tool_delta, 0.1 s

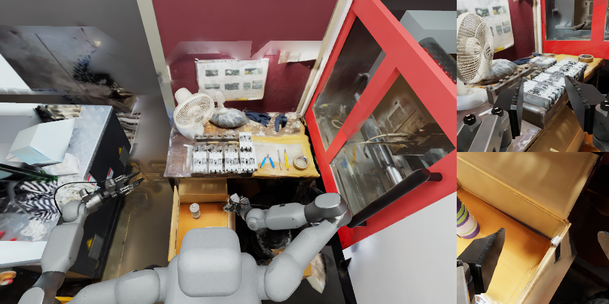R 36 1294 543, -38 70 60, 84 -1 55, 83. L -390 1001 535, 79 7 61, 61 0 -79, 37. Camera 1283, 2 83 56, 100 -3 0

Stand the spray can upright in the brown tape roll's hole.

R491429511509503492502 L500500500500500500501
